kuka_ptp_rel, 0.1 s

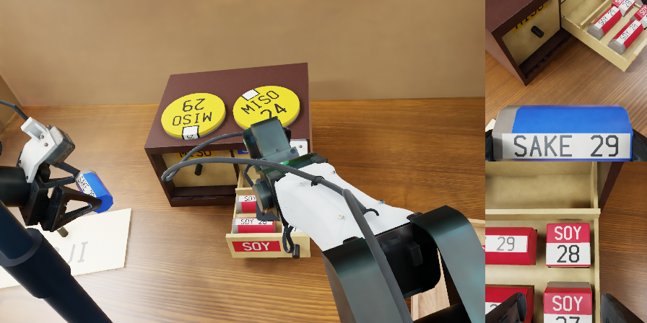R joints 29 82 52 -28 11 20, 329 -105 125, 55 10 -83, 10 -99 -5, 43. L joints 14 56 58 -61 39 48, 244 201 245, 54 -51 -67, -68 -73 1, 75. Camera -116 -201 700, 66 24 -71, 18 -97 -16

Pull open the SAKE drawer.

R: PTP_REL {A1 -0.07, A2 0.01, A3 -0.06, A4 0.08, A5 -0.02, A6 -0.04}
R: GRIP(42.1)
L: GRIP(34.8)
